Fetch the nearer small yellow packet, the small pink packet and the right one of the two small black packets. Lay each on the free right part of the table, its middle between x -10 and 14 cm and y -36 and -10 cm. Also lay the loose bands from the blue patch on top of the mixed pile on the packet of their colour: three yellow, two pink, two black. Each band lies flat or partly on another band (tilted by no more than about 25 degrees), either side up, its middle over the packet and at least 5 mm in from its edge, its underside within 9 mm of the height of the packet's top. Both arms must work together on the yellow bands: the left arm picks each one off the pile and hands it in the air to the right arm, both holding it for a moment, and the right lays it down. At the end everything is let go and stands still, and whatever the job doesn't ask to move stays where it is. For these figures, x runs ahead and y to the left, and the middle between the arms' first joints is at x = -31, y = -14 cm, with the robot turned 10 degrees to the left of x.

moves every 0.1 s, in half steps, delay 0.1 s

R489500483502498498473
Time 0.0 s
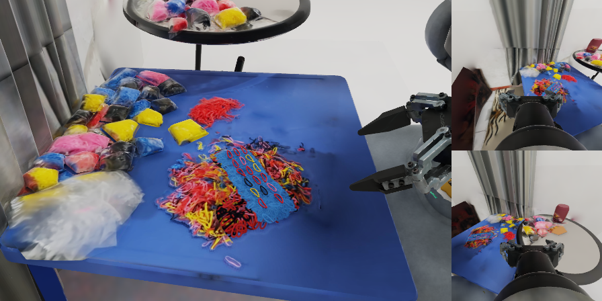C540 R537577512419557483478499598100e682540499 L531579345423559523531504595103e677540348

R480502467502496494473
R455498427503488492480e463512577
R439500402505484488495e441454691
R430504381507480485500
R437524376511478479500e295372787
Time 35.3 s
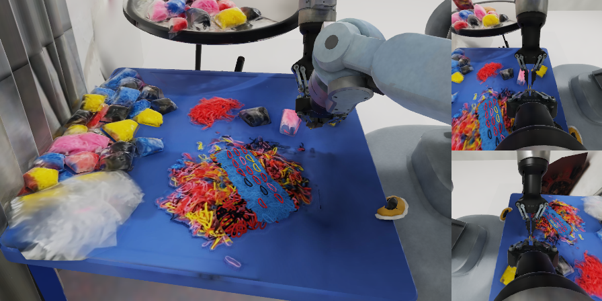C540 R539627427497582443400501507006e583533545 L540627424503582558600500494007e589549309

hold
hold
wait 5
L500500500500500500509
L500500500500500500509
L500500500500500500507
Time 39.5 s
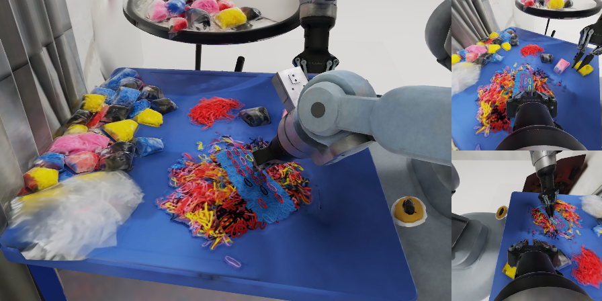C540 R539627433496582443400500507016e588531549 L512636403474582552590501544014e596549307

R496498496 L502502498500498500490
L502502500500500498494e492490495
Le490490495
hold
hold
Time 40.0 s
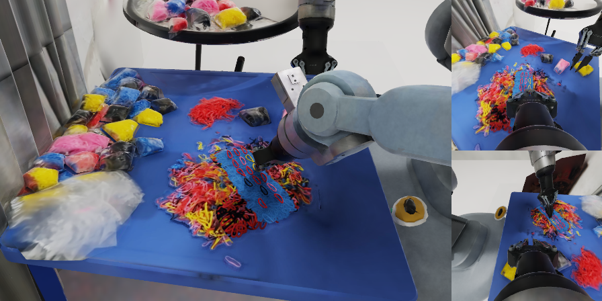C540 R539626432496582443400500507016e587531548 L512636403475582552590500544007e595547306

hold
L504480502
L506462504500502500500
L538460533502522502500
L570472559502540502500
L591480576500548500500
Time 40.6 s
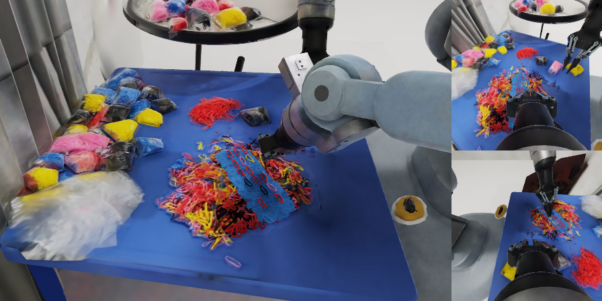C540 R539626432496582443400500507016e587531548 L520630408482582555595500531006e593545305

L594482578500550500500
L581482571502544500500
L568484561502536500500
L545488543500524502500
L530492530500516502500
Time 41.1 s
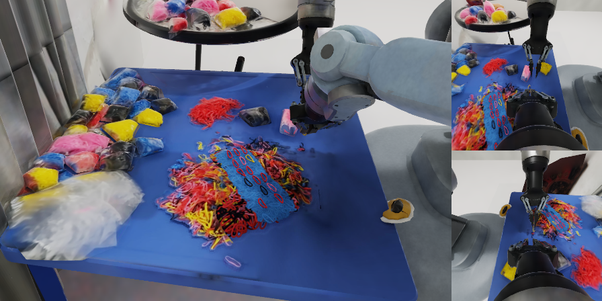C540 R539626432496582443400500507016e587531548 L538627423501582558600500497006e587545306

L515496515500508500500
L505496508
L500496504
L500498504
hold
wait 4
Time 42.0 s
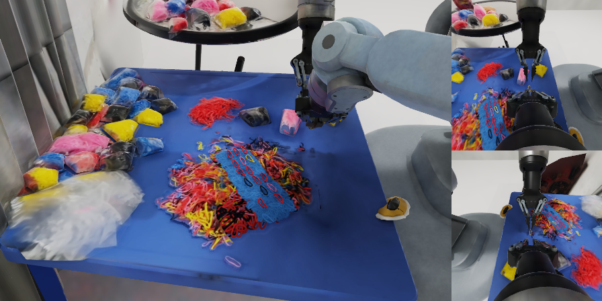C540 R539626432496582443400500507016e587532548 L540626424503582557600500494007e585545307

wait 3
R499500492
R499502484
R499500486
R499500488
R499500488
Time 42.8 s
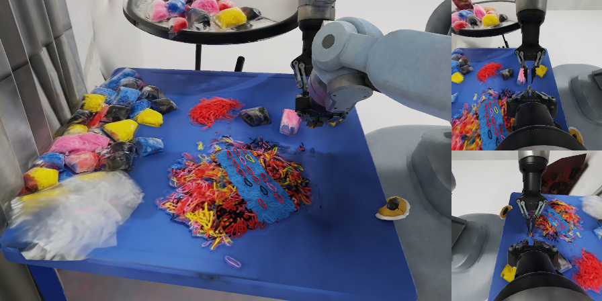C540 R539627430496582443400500507016e586533547 L540626424503582557600500494007e585545307

R499500484
R499500490
R499500490e484496495
R499500488e481496493
R497500484
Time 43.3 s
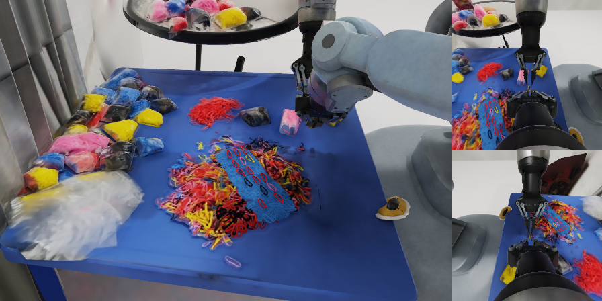C540 R538627427496582443400500507016e584533546 L540626424503582557600500494007e585545307

R499502490
R500500496500500500489
R500500498500500500489
R500500498500500500493
hold
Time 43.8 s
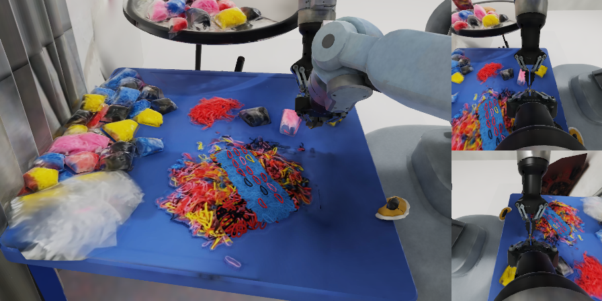C540 R538627427497582443400500507006e583533545 L540626425503582557600500494007e585545307

hold
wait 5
L502500500500500500509
L502500500500500500509
L500500500500500500508
hold
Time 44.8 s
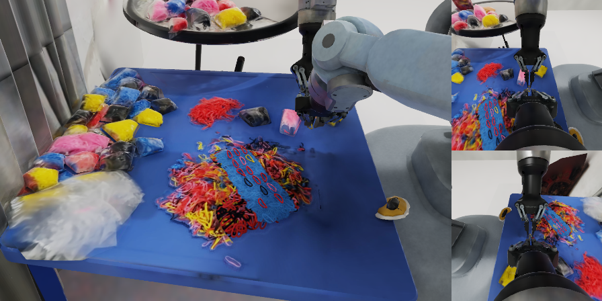C540 R538627426497582443400500507007e584532546 L540626425503582557600500494015e587545306

R504500522 L497502480500488500500
R509500545e516468525 L493502462500478500500
R532508580e543452543 L466510444500462498500
R551510597 L436516444500450500500
R563514598 L416524442498444500500
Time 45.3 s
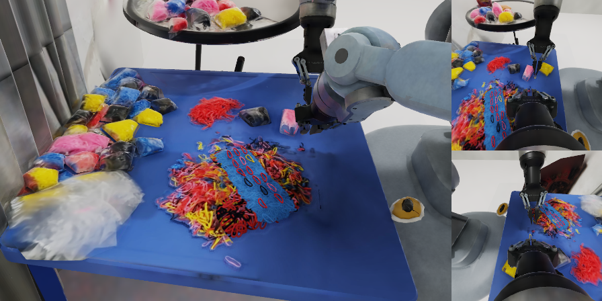C540 R542627441495582443400499507007e589526551 L532627416488581557598501519015e593545305

R562512586 L412526444500442498500
R544522557 L421522457500450500500
R528534534 L435520462500460500500e515522517
R515530513 L456512477500472498500e501510508
R507524508e508514495 L469510480498482500500
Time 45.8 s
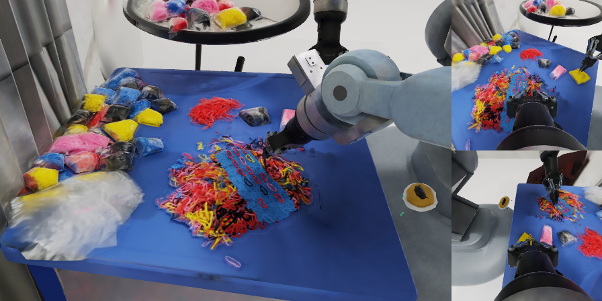C540 R551633454496582443400500507007e599519557 L515632406468582548583500556015e600549307

R504512502500500498510e508512497 L486502495500492500500
R504504502500500498510 L498502496
R502502502500500500508 Le487488491
Le487488491
L498502496
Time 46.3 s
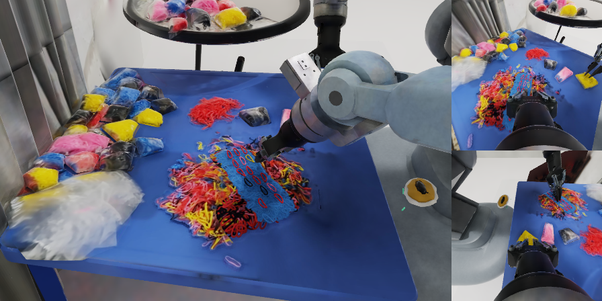C540 R552634454497582443400500506015e600519557 L513633406466582547581500559015e598550308

hold
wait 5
R498478496 L492504507
R495456492 L485508517
R470456450 L485508521
R450472413 L489510519e472498504
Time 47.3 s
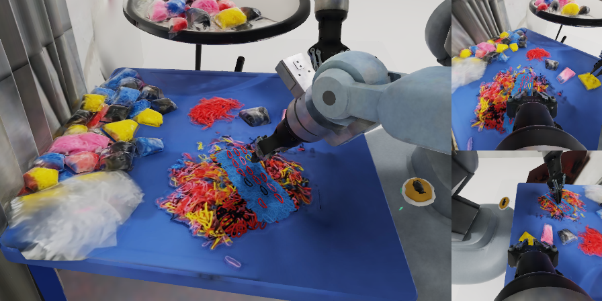C540 R550630452497583444400501508015e598521556 L511634408466582546581500559015e596550308

R445480398 L495510510e472490496
R446488414 L496510502
R460494441e465546464 L498510498
R473494460e478532475 L500506498
R489500485 L500502502e485488493
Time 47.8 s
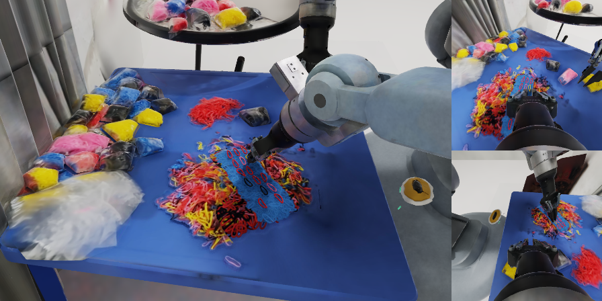C540 R539627433496582443400500507015e588531548 L510636409466582546581500559015e592550309

R497498492 Le485488493
L500502496498502500489
L500502498500500500489
L502502498500500500493
L502500498e494492494
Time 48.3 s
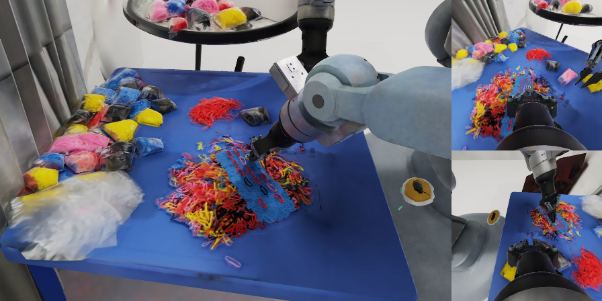C540 R538627432496582443400500507015e587532547 L510636410466582547581500559006e590548308

Le494492494
hold
hold
L504480502
L508460503500504500500
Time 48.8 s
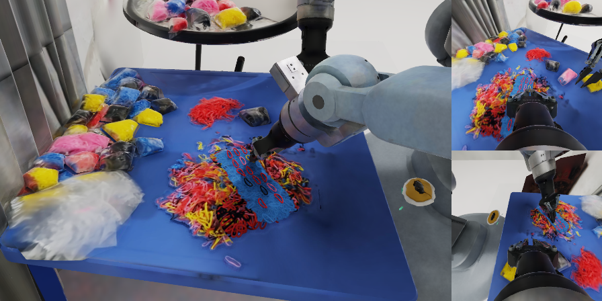C540 R538626432497582443400500507015e587532547 L510635410466582546581500559006e588546307

L544462523500530502500
L577474541500552502500e458448473
L598484549500562500500e449452482
L598484549500564500500
L585486544500556500500
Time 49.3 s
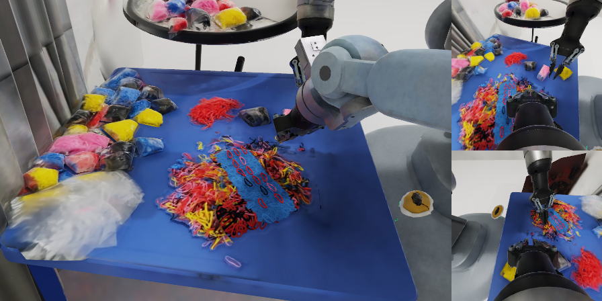C540 R538626432497582443400500507015e587532547 L531628420491582557599500515006e581538303

L573488535500548500500
L550490529500532500500
L529492520500520500500
L515496511500510500500
L504498506
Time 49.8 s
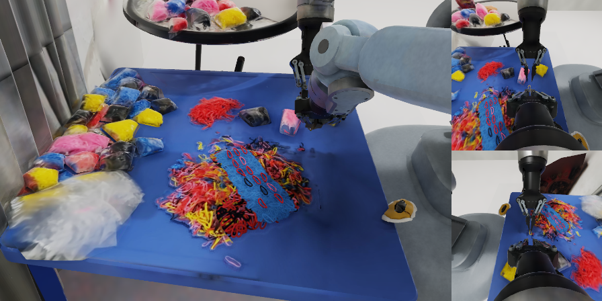C540 R538626432497582443400500507015e587532547 L540627424503582557600500494006e576536304

L502498504
L500498504
L500498504
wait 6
R499502492
R501502486
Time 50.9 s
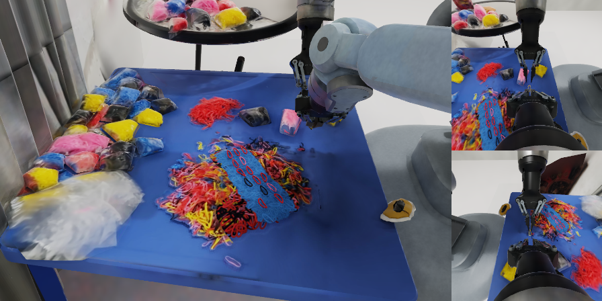C540 R539626431497582443400501506015e587532547 L540626424504582558600500494007e575537305

R499502486
R500502494
R499502492
R499504492
R499502488
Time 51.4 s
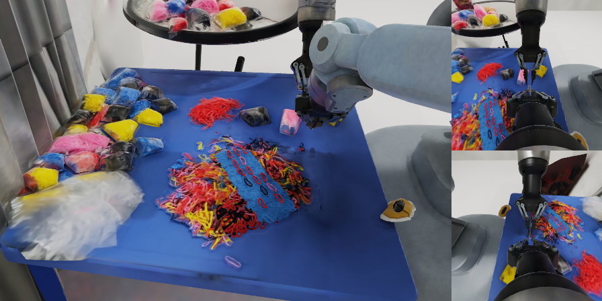C540 R538626427497582443400500506015e585534545 L540626424503582558600500494007e575537305

R499504490e484496495
R500504494500500500489e486494497
R496504502502500500489
R496502504502500500493
R498502504
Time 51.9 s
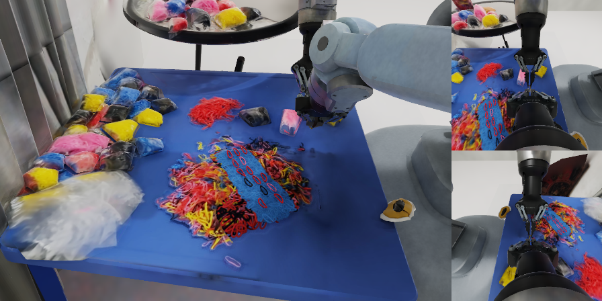C540 R538626426497582443400501506006e583534545 L540626425504582558600500494007e575537305

R498502504
R500504502
R500504502
R500502502
hold
R500502502
R500502502
R500502502
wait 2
L500502498500500500509
L500502498500500500509
L500500498500500500507
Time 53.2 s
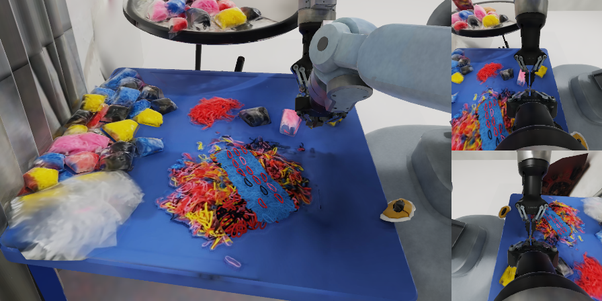C540 R539627426497582443400501506006e583533545 L540626424503582558600500494012e576536304

hold
R504500526 L498500476500490500500
R507502550 L495500454500478500500
R536508584 L476510419500462500500
R563508598 L461514400500452498500
